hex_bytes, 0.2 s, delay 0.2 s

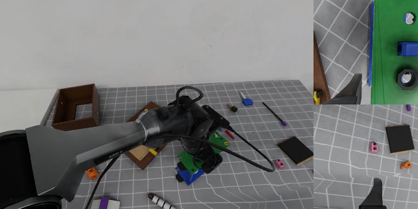R 369 368 143, 15 85 51, 94 -28 19, 60. L 99 467 226, 21 97 14, 57 -1 -82, 86. Camera 597, -2 75 66, 100 3 0

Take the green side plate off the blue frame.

800800800800800800656801801848800800800205
